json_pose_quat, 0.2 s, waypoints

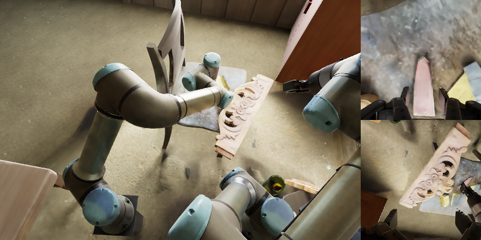R 376 -354 428, 49 0 -87, -4 100 -3, 88. L 602 -80 30, 0 0 -100, 47 88 0, 48. Camera -102 36 994, 51 1 -86, 5 -100 2
{"right": {"position": [0.376, -0.354, 0.428], "rotation": [0.252, -0.020, 0.967, -0.008], "gripper": 0.088}, "left": {"position": [0.602, -0.080, 0.030], "rotation": [0.002, 0.244, 0.970, 0.000], "gripper": 0.048}}

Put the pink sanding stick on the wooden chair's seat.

{"left": {"position": [0.601, -0.079, 0.017], "rotation": [0.001, 0.244, 0.970, 0.001]}}
